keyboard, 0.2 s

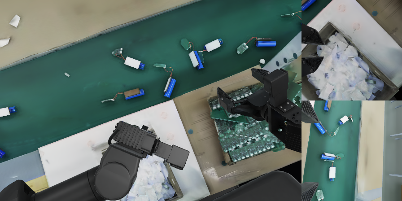R 231 819 268, -41 60 69, 87 3 49, 108. L -31 905 82, 0 100 0, -38 0 -93, 26. Camera 1030, 0 97 24, 100 0 0

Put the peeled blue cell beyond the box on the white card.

L> a3 f1 w27 q5 z5
